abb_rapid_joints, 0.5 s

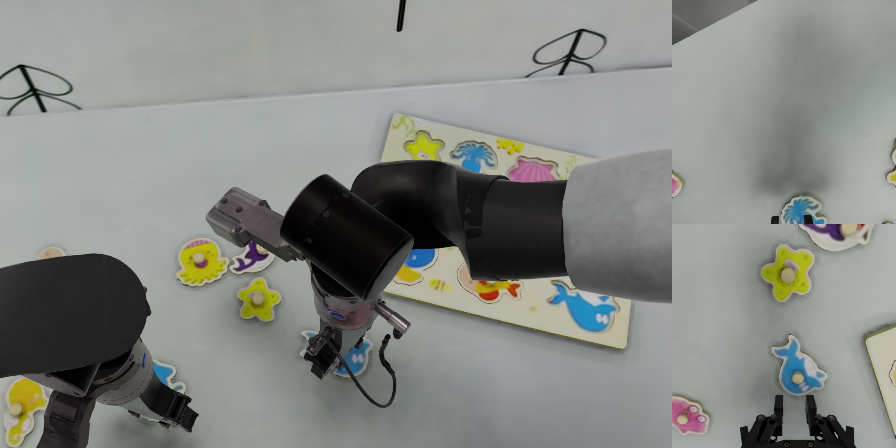R joints 94 8 -121 -84 139 51 -35, 363 14 54, 0 0 -100, 77 -63 0, 21. L joints -97 50 127 -116 35 -36 -52, 300 197 58, 0 0 -100, 33 94 0, 24. Camera 115 21 847, 44 0 -90, 0 -100 0
T_ROB_R: MoveAbsJ [93.8,7.6,-121.5,-84.5,138.9,51.4,-34.6], vmax, fine, tool0;
T_ROB_R: g_MoveTo 20.7;
T_ROB_L: MoveAbsJ [-97.3,49.8,126.5,-116.3,34.7,-35.7,-52.1], vmax, fine, tool0;
T_ROB_L: g_MoveTo 23.9;

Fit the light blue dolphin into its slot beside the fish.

T_ROB_R: MoveAbsJ [90.1,6.0,-121.8,-80.0,134.8,51.6,-32.0], vmax, fine, tool0;
T_ROB_R: g_MoveTo 20.9;
T_ROB_L: MoveAbsJ [-97.3,49.9,126.5,-116.3,34.7,-35.7,-52.1], vmax, fine, tool0;
T_ROB_L: g_MoveTo 23.8;
